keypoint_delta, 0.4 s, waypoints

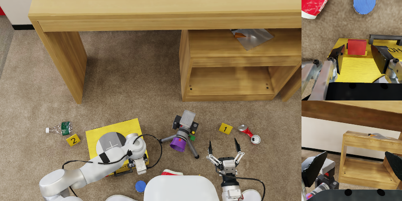R 278 1061 379, -5 -7 100, 99 -13 4, 98. L -83 1430 370, -1 100 3, -96 0 -27, 51. Camera 1581, -1 88 47, 100 1 0

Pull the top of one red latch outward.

L500512501505500501497500498
